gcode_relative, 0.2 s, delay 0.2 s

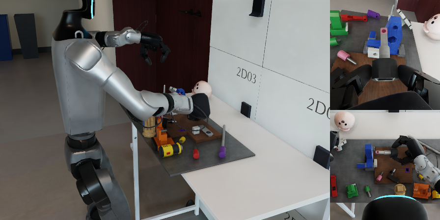R 371 2 80, 0 89 -46, 99 6 13, 34, tips -16 64 128, -17 107 125, -50 44 58. L 321 213 199, 16 -5 -99, 95 -25 17, 37, tips 11 60 124, 12 105 131, 46 41 54. Camera -90 -920 514, 34 85 -40, 93 -37 1

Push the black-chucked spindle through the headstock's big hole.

T1 G91 G1 X-1.5 Y-1.2 Z-2.3 A2.4 B-0.9 C0.2 S0.0
T2 G91 G1 X0.0 Y0.0 Z0.0 A0.0 B0.0 C0.0 S42.0
